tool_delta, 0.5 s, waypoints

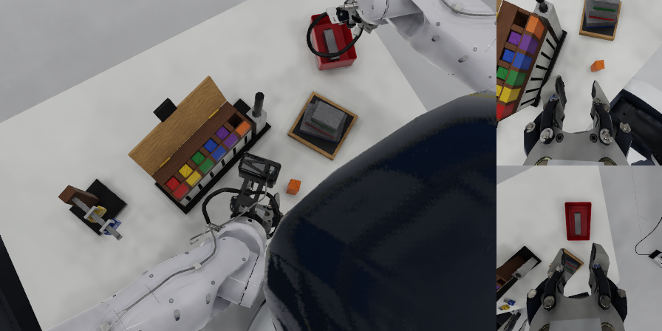R 205 816 454, -6 94 34, 99 1 16, 42. L 29 873 114, 24 77 59, 94 -3 -34, 45. Camera 1023, 0 98 19, 100 0 0

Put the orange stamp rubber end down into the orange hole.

R500500500500500500499 L495556533510485493501
